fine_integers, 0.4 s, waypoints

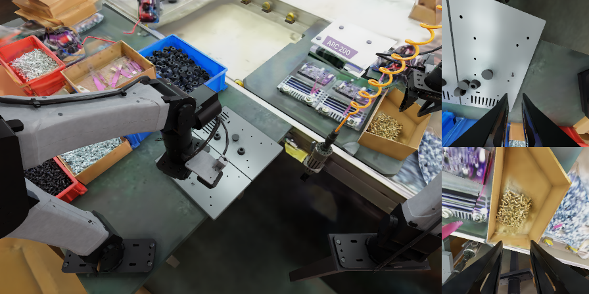R 335 -464 128, -1 1 -100, -38 -92 -1, 44. L 178 142 83, -1 1 -100, -88 48 2, 24. Camera -91 62 614, 54 -1 -84, -2 -100 0
33534,-46354,12826,-30697,6144,266,4409,17820,14226,8301,16066,-26936,-251,2360

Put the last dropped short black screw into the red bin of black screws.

33527,-46346,12841,-30698,6143,249,4517,17510,13043,8290,16096,-27000,-92,2418
